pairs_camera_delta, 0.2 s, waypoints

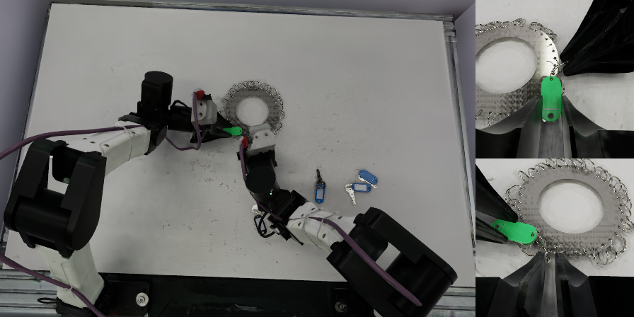R 31 -46 769, -21 -84 50, 97 -23 2, 9. L -25 -72 764, 97 8 25, -2 97 -24, 21. Camera 767, 1 -22 -97

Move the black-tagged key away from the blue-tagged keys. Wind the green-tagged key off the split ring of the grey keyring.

R: position x=-5 y=-1 z=-1 rotation rx=-10.4 ry=+1.0 rz=-0.7 grip=+1 | L: position x=+0 y=+0 z=+0 rotation rx=+0.0 ry=+0.0 rz=+0.0 grip=-21
